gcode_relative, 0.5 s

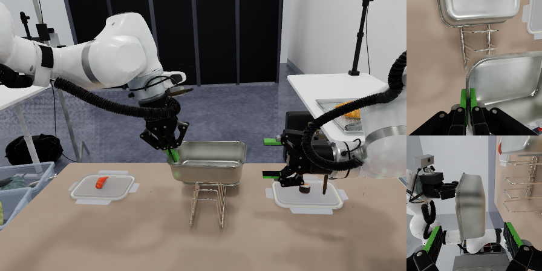R 498 -164 192, 7 100 0, -1 0 -100, 90. L 500 64 203, -4 -22 -98, -13 -97 22, 6. Camera -138 -65 557, 90 7 -42, 5 -100 -5

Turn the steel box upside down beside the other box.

T1 G91 G1 X-7.9 Y2.1 Z-0.4 A0.0 B0.0 C0.0 S90.2
T2 G91 G1 X4.7 Y6.4 Z1.0 A0.0 B0.0 C3.3 S0.1
